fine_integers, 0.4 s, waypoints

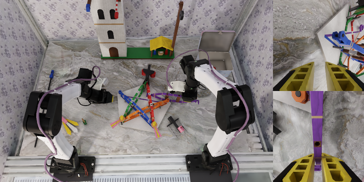R 298 -237 67, -4 -2 -100, 98 -19 -4, 10. L 306 149 40, 10 -64 -76, -24 -76 61, 17. Camera -152 2 953, 49 1 -87, -1 -100 -2
29813,-23696,6725,-24114,-19926,620,960,30572,14935,3974,24392,-2508,2238,1716

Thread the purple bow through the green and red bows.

30895,-21166,6905,-24305,-19725,419,8,30577,14949,3963,24388,-2523,2250,1806
